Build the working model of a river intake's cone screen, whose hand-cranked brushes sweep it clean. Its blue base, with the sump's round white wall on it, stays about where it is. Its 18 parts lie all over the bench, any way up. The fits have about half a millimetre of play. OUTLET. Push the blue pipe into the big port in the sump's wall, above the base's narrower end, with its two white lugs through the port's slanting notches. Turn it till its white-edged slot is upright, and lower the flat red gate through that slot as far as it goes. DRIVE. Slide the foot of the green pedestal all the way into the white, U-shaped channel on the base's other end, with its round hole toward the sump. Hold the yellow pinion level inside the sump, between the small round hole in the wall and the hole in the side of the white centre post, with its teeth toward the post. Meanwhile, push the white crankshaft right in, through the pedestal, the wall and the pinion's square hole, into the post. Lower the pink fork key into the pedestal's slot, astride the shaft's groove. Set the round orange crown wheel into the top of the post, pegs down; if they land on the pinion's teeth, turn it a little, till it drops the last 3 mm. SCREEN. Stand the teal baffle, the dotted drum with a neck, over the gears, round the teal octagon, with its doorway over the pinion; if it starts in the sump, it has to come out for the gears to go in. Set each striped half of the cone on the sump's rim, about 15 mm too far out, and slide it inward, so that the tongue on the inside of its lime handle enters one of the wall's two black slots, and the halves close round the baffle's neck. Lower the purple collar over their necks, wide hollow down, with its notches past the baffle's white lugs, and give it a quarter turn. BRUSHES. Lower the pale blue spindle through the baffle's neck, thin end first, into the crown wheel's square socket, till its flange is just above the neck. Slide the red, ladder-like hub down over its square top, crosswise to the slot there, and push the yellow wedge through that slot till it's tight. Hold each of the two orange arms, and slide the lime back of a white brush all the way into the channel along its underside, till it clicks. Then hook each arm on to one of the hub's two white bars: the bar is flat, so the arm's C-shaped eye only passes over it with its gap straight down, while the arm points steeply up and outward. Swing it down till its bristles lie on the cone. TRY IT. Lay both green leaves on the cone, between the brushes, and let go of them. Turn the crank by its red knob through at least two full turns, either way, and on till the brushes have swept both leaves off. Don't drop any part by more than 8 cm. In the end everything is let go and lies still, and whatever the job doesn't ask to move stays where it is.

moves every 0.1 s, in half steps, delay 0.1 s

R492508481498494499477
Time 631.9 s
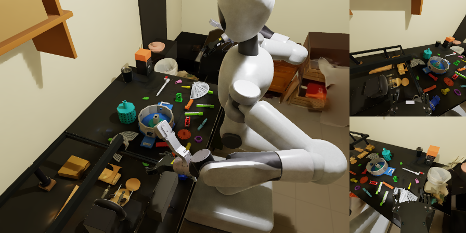C544 R547677578420559492494505600070e658649531 L479675371438560550563500578069e599637342

R487514464493488498477
R477526436489480497485
R470532419484476496500e488514522
R464538400480470497500e482516532
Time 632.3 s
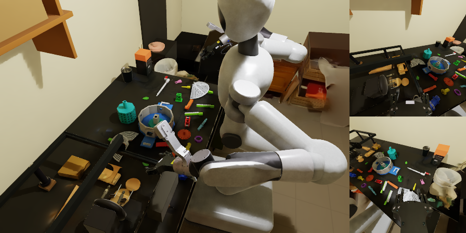C544 R543680569422560481484511598048e657648534 L479675371438560550563500578069e599637342

R458540394480466497500
R460542387482464497500
R460542385482464497500
R462540386485466498500
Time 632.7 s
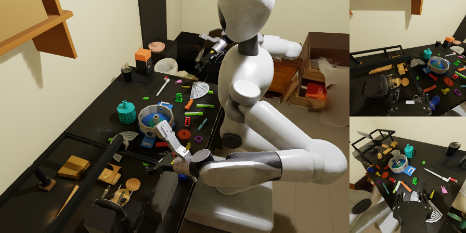C544 R535689547431557456462524590047e653650543 L479675371438560550563500578069e599637342

R464538386488466501500
R467534382491464505500
R469532382494464508500
R473530387498466509500
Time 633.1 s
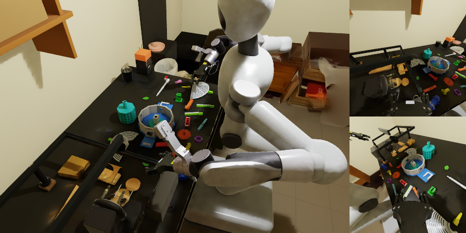C544 R528697524443552436442529576047e643650556 L479675371438560550563500578069e599637342

R476530390498468509500
R480524404501472510500
R482522420503474510500
R483518428503476510500
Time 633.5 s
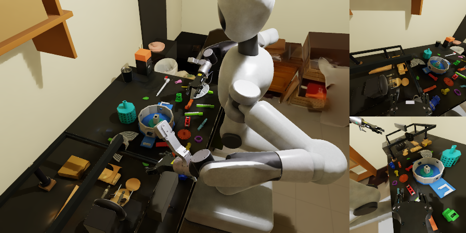C544 R523703503454547425425525562047e628649569 L479675371438560550563500578069e599637342

R483518434505478509500
R481512435503480512500
R473504429500482515500
R474506426502482514500
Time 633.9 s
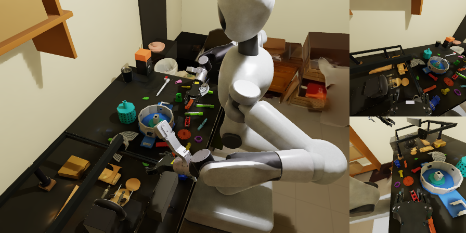C544 R521708488463547420415518550047e616656572 L479675371438560550563500578069e599637342

R476506428502482514500
R478510419502480514500
R479516408502478514500
R478518392505476515500
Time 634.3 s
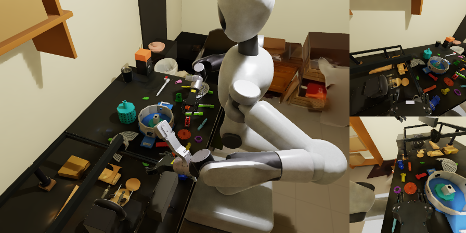C544 R517711473471547417408509537047e606673565 L479675371438560550563500578069e599637342

R478522383506474515500
R480520377508476514500
R481522378510478514500
R486524375512482511500
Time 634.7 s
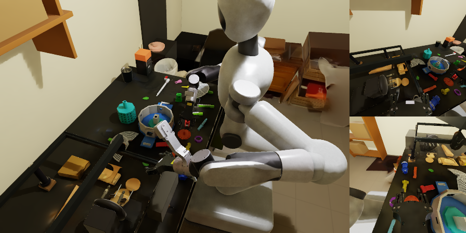C544 R513717450480551416402497521047e591687553 L479675371438560550563500578069e599637342

R488528376515488508500
R497528376517494508500
R500530379519500507500
R505526392518500505500
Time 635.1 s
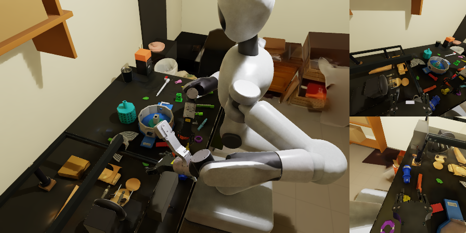C544 R511725426481560423402489515047e576695537 L479675371438560550563500578069e599637342

R506522407516500504500
R503514432511500503500
R502510451509500502500
R499506477
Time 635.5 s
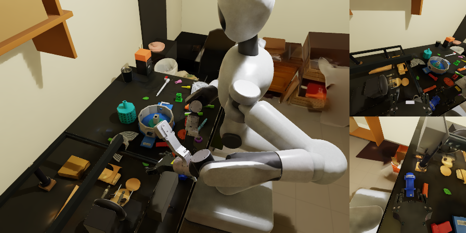C544 R512729410479568430402485514047e569697522 L479675371438560550563500578069e599637342

R502500491
hold
hold
R496506495
R495512491
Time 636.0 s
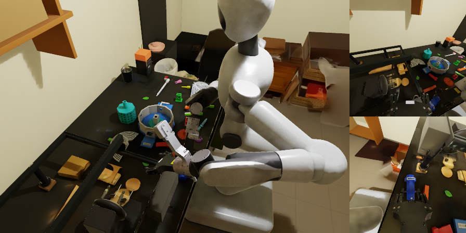C544 R512730408479569431402485514047e568697520 L479675371438560550563500578069e599637342

R497514488
R499514488498502501500
R499514488
R500516487
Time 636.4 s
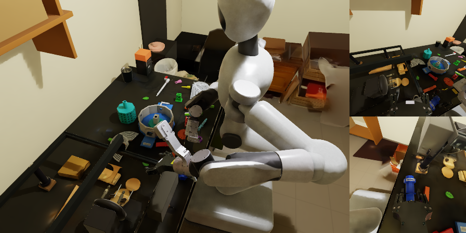C544 R511732406478568430402484515047e568697518 L479675371438560550563500578069e599637342

R498514486
R498514486e486496494
R496512487e484494494
R494512487
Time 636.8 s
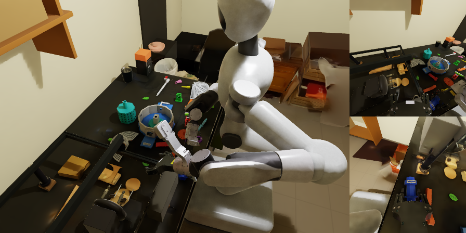C544 R510735404478568430402484515047e568697516 L479675371438560550563500578069e599637342

R498512486
R498512486
R499508490
R503502495
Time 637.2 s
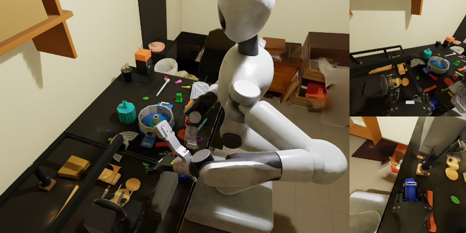C544 R509737402478568430402484515047e566697515 L479675371438560550563500578069e599637342

hold
hold
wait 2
R500500500500500500460
R500500500500500500460
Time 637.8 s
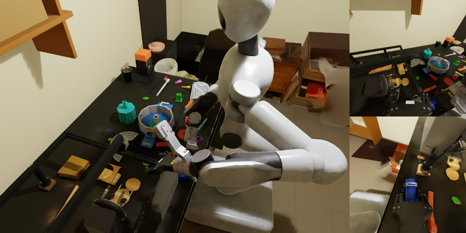C544 R509738401478568430402484515041e566697514 L479675371438560550563500578069e599637342

R500500500500500500466
R500502500500500500468
R500502500500500500468
R500502500500500500468
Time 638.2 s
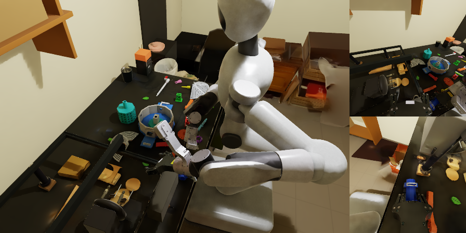C544 R509737401478568430402484515033e566697514 L479675371438560550563500578069e599637343

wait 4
R500484500 L500500500500500500491
R500468500 L500500500500500500491
R498442499 L499502519507502502494e498546509
R494424500 L501504537512506507500e500564515
R480428510500500506490 L499504567520508513500
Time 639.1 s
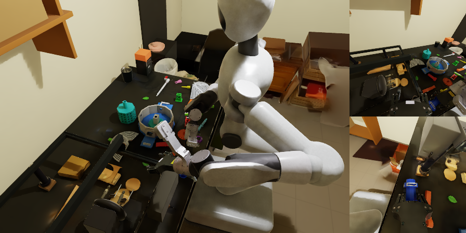C544 R510731402479569431402485515033e564696515 L480675374438558553564498577061e599641343

R471440521503500512490 L500510584525510515500
R452458541508500519490 L495510604527514519500
R437468556509502524490 L490508614524518524500
R422478573511504530490 L483506618515520531500
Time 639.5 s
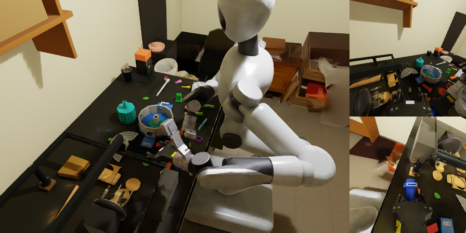C544 R503722408472570434404476514033e559693519 L478677392437540566571495570061e599651346

R416480581514502531490 L476506618510518535500
R410482589516502533490e475468562 L471506621504522534500
R409478587515504535490 L469508620499522532500
R411480587515504535490 L462518611487526525500
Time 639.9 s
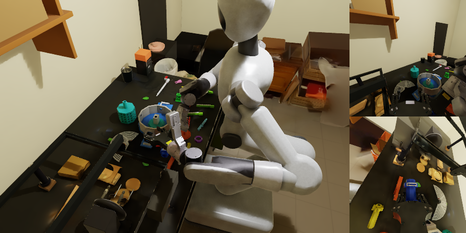C544 R486719424456568442412454513033e555688530 L473679415439521577579511560061e589660345

R415482586516502533490 L460528604474532518500
R411482587516502533490 L459532585466530512500
R412484589516504533490 L460534568464528506500
R414486588516504533490 L465530550466524504500
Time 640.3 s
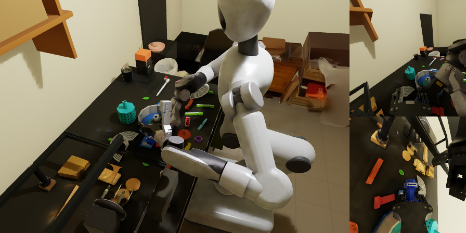C544 R468716441439561449426433508033e554683540 L465685435453530583588528539061e564662338

R413484586516504533490 L467526537467520501500
R425486577514504527490 L473522529471516500500
R438488564511502522490e506494513 L475516522475514499500
R455488545507502517490e506500507 L475518522475514499500
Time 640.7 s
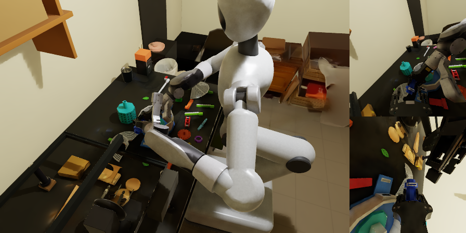C544 R452714457426551457442418501033e554679545 L460692442465549580592533520061e541656336

R468492532505504511490 L471518523473516500500
R486492515502500506490 L471516527473516500500
R493492506 L467516529473516500500
R496494501 L466520533470518498500
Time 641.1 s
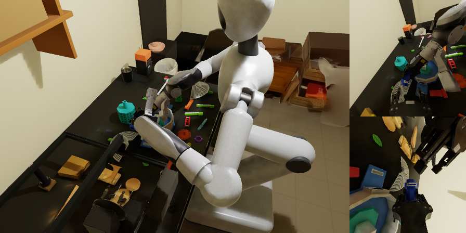C544 R447713463422548459448415499033e555679546 L456698445474564572594534504061e529658342

R498494499 L465522536468520499500
R498492499 L468518534472520498500
R498492499 L470518532474516497500
R499492498 L476514524479512500500
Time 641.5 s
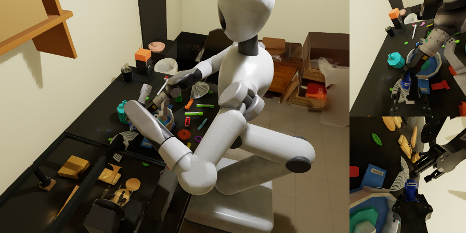C544 R447713463422548459448415499033e555679546 L450705451486581556594529482061e512661355

R499494498 L485508519485510500500e460474528
L492504509494504500500e478476509
L495498504
hold
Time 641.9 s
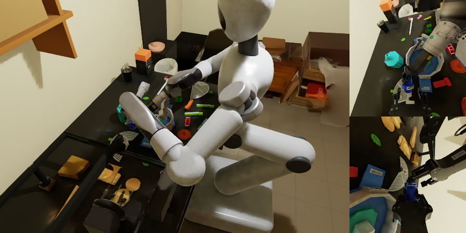C544 R447713463422547459448414499033e555679546 L448707454489586550593527474061e505658362

hold
hold
L496504501496500493500
L493508504492500486500
L491508511491502484500
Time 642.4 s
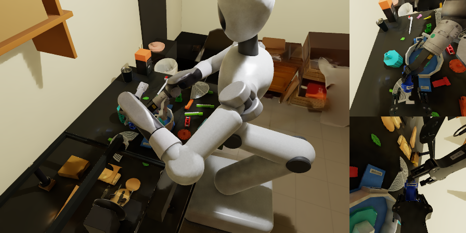C544 R447713463422547459448414499033e554679546 L447707454493587548594522474061e503657363

L488510510492502486500e465470531
L490512509493500492500e473466521
L491510505494500495500
L498512509
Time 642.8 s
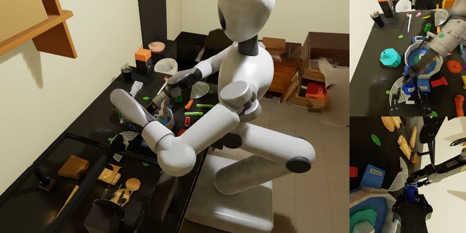C544 R447712463422547459448414499033e554679546 L446710455501590544595513473061e498654368

L501514510
L501514510e492482502
L502516508e490478501
L498514501
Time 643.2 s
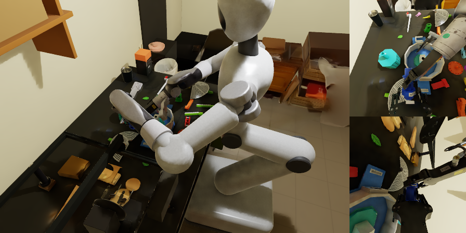C544 R447713463422547459448414499033e554679546 L446713458502590543595511472061e496652370

L499514504
L502510506
L504506505
hold
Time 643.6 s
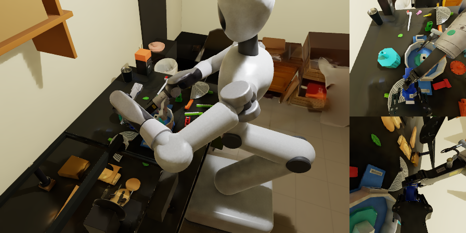C544 R447713463422547459448414499033e554679546 L445715458502590543595511472061e496651371

Le498492501
Le498492499
hold
hold
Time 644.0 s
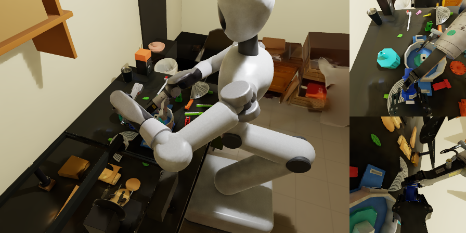C544 R447713463422547459448414499033e554679546 L446715459502590543595511472061e496651371

L499500498499500498460
L499500498499500498460
L501500502500500500460
L502500501500500500460
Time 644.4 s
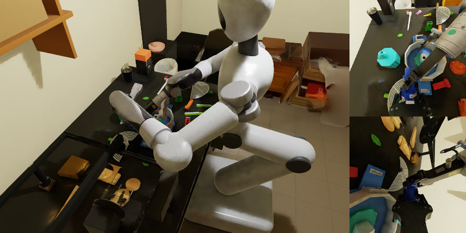C544 R447712463422548459448415499033e554679546 L445715458502590542596510472047e495650371

L502500501500500500460
L502500501500500500460
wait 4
R500502500502500501514
R502502499502500501512
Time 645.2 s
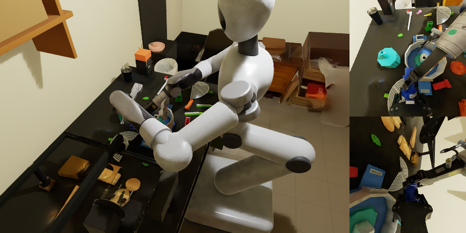C544 R447712463422547459448414499034e554679546 L445715458502591542596511473047e495650371

R502500499500500500510
hold
hold
hold
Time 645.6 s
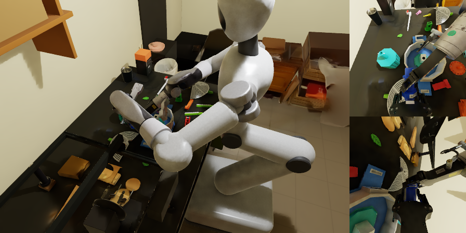C544 R447712463422547459448414499044e555679547 L446715458502590543596511472047e495650371

hold
R510494505
R520490511
R524488516
R524488516
R525486515 Le495480497
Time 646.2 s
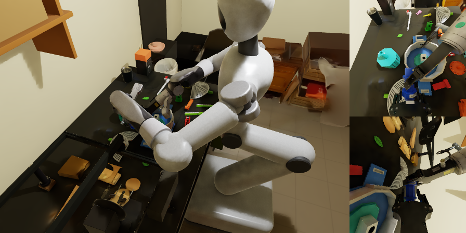C544 R450710465422547459449414499044e557678550 L446715458502590543596510472047e495650371

R528486517 Le493476498
R531478526501502496500 L494496495
R533472534500502492500
R515464544499504484500
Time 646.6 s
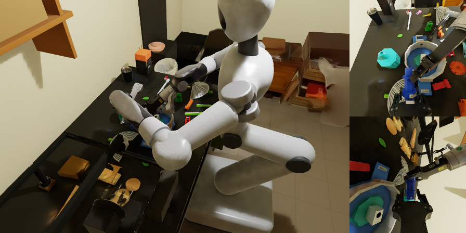C544 R457706469423549459447415499044e560676554 L446715458502590543595511472047e495648371

R496462551501508475500
R478448561501510468500
R472444567499510463500 Le495480497
R462436576499512461500 L501494489500500492490e492474502
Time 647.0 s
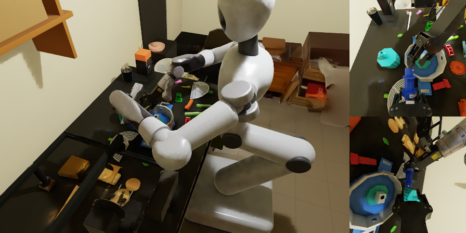C544 R458700479435566462429430502044e557669558 L446715459502590543596510472047e495647370

R462432576500512458500 L499488477497498484490
R462432576500512458500 L512486463488496487490
R461432574499512461500 L526488455478498496490
R467446558499510469500 L533494450471504515490
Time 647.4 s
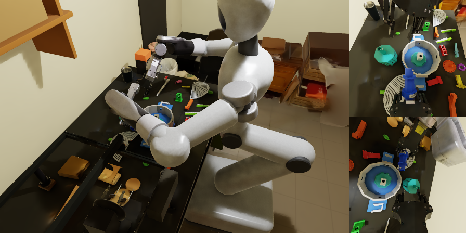C544 R452689494457584466410458509044e545655558 L448713453509592537596501474047e494642370

R473456543501508477500 L540500453467506531490e511454466
R486476523502504485500e478440496 L546506457468508534490e511456467
R491484513500502494500e490450503 L543508454469510536490
R496494514 L536522454478508532490
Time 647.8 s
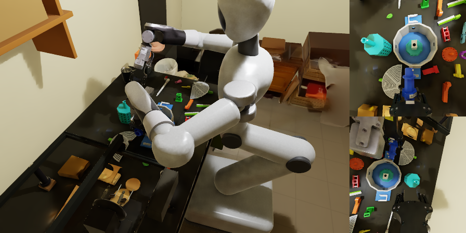C544 R448682501469589467405472513044e538643556 L455713443490598515594514469047e496636363

R497498509 L532534453487506525490
L516554449501502510490
Re502470508 L505568453516500499490
Re503464510 L496570457524496491490
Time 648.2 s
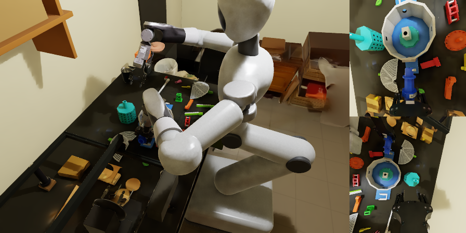C544 R448681502470589467405472513044e538640556 L458720435475596512589528465047e501637357

R498498513 L492566467525496486490
L492554488522494489490
L499546504518496490490
Re502464506 L509528524510498493490
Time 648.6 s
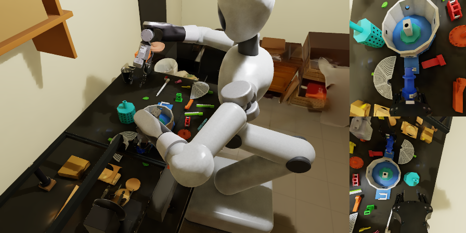C544 R448681503469590468405472513044e538637557 L456732431481594528592527471047e508641350

Re502458508 L514514533505498496490
R497498509 L516504541
L517504535
L511502524
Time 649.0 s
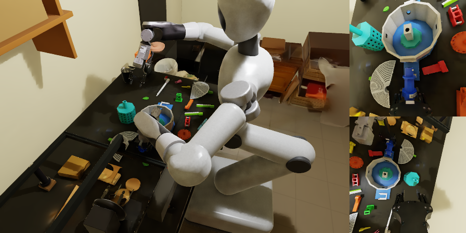C544 R448681503469590468405472513044e539633558 L457734436482593531592527473047e506644352

Re501480502 L507502510
Re501482502 L506502505e502508501
R499498504 L505502503e502508501
L505504503
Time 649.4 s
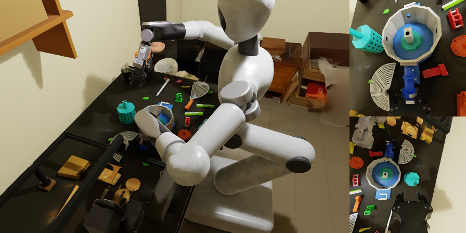C544 R448681502469590468405472513044e539631558 L458734438482593531593527473047e506645353

L504502501
hold
hold
hold
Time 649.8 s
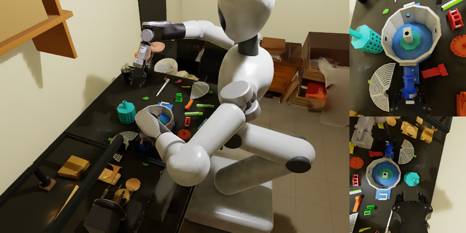C544 R448681503469590468405472513044e539631558 L458734438482593531593527473047e506645353

hold
L502502501
L501502502501498498490
L502500506
L500500506
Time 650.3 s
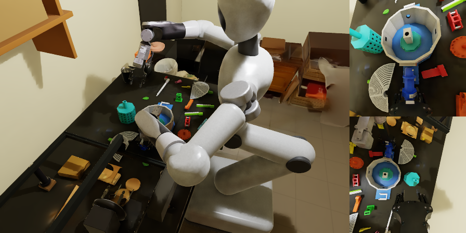C544 R448681503469590468405472513044e539631558 L459735438483593532593526474047e506645353

L502500508
L502500508
L503500510
L502500508
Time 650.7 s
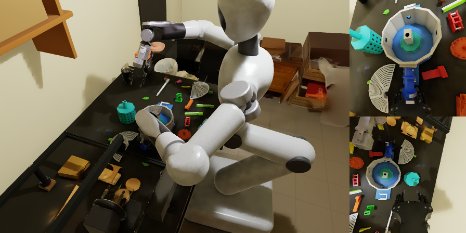C544 R448681503469590468405472513044e539631558 L459735440483593532593526474047e505646354

L502500508
L502500508
L505500509
L505500511
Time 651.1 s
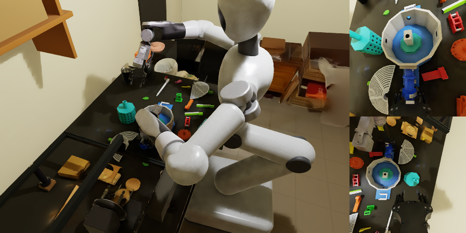C544 R448681503469590468405472513044e539631558 L459735441483593532593526474047e505646354

L503500512
L503500512
L503498512
L503498512
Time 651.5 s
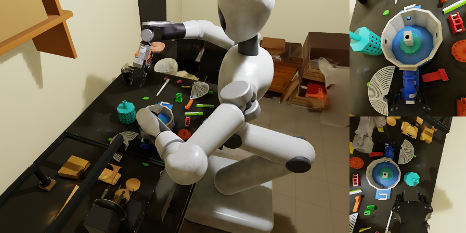C544 R448681503469590468405472513044e539631558 L460735442483593531593526474047e504646355

L503498512
L504498513
L504498513
L503498510
